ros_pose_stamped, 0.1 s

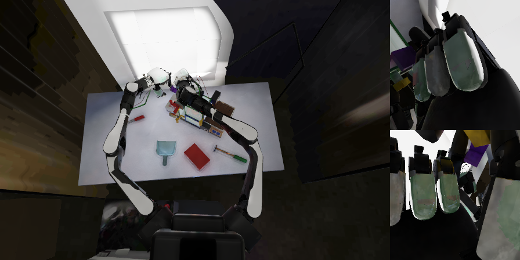R 570 70 265, -9 31 -95, -94 -33 -2, 33, tips 45 105 74, 49 47 79, 24 79 11, 36 79 -5, 51 78 -21. L 609 176 223, -14 -52 -84, 88 -46 14, 42, tips 20 -110 69, 21 -40 72, 16 -78 7, 32 -76 -5, 50 -74 -17. Camera 6 18 1191, 35 0 -94, 1 -100 1
right_pose: {position: {x: 0.5703, y: 0.0703, z: 0.2652}, orientation: {x: -0.805, y: 0.570, z: 0.129, w: 0.101}}
right_gripper: {position: 0.0326}
right_thumb: {thumb_x: 0.0445, thumb_y: 0.1054, thumb_z: 0.0739}
right_index: {index_x: 0.0493, index_y: 0.0473, index_z: 0.0792}
right_middle: {middle_x: 0.0243, middle_y: 0.0790, middle_z: 0.0108}
right_ring: {ring_x: 0.0361, ring_y: 0.0790, ring_z: -0.0054}
right_little: {little_x: 0.0508, little_y: 0.0777, little_z: -0.0207}
left_pose: {position: {x: 0.6094, y: 0.1756, z: 0.2233}, orientation: {x: 0.832, y: 0.478, z: -0.199, w: 0.201}}
left_gripper: {position: 0.0424}
left_thumb: {thumb_x: 0.0197, thumb_y: -0.1100, thumb_z: 0.0690}
left_index: {index_x: 0.0213, index_y: -0.0397, index_z: 0.0723}
left_middle: {middle_x: 0.0159, middle_y: -0.0775, middle_z: 0.0070}
left_ring: {ring_x: 0.0324, ring_y: -0.0765, ring_z: -0.0052}
left_little: {little_x: 0.0496, little_y: -0.0743, little_z: -0.0174}

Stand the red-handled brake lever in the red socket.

right_pose: {position: {x: 0.5707, y: 0.0677, z: 0.2654}, orientation: {x: -0.802, y: 0.574, z: 0.129, w: 0.101}}
right_gripper: {position: 0.0397}
right_thumb: {thumb_x: 0.0446, thumb_y: 0.1048, thumb_z: 0.0737}
right_index: {index_x: 0.0493, index_y: 0.0479, index_z: 0.0790}
left_pose: {position: {x: 0.6095, y: 0.1557, z: 0.2381}, orientation: {x: 0.828, y: 0.465, z: -0.216, w: 0.225}}
left_gripper: {position: 0.0499}
left_index: {index_x: 0.0214, index_y: -0.0400, index_z: 0.0722}
